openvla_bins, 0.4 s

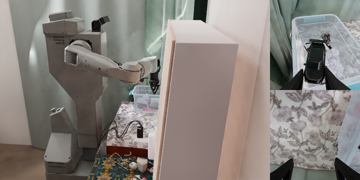R 138 7 1854, 1 94 34, 0 -34 94, 61. L 6 -93 2117, 84 51 -16, -35 30 -89, 33. Camera 873, 0 -94 -34

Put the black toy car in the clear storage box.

128 128 128 128 128 128 178 171 151 107 128 136 132 0
